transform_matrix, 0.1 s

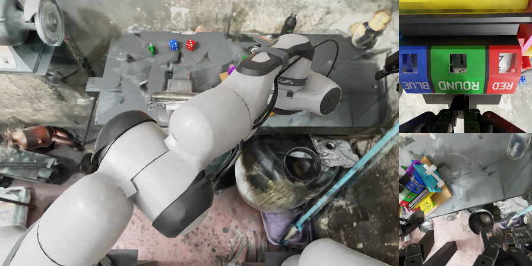R 488 -491 309, 15 30 -94, -27 -90 -33, 66. L 662 -206 152, 76 29 -59, -35 93 0, 11. Camera 72 -2 922, 39 0 -92, 2 -100 1
right matrix: 0.950 -0.274 0.147 0.488 -0.307 -0.904 0.298 -0.491 0.052 -0.328 -0.943 0.309; gripper: 0.066
left matrix: -0.548 -0.355 0.757 0.662 -0.207 0.935 0.288 -0.206 -0.810 0.002 -0.586 0.152; gripper: 0.011

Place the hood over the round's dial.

right matrix: 0.951 -0.273 0.147 0.487 -0.306 -0.904 0.297 -0.491 0.052 -0.327 -0.943 0.309; gripper: 0.067
left matrix: -0.558 -0.350 0.752 0.666 -0.203 0.937 0.285 -0.203 -0.804 0.006 -0.594 0.152; gripper: 0.000
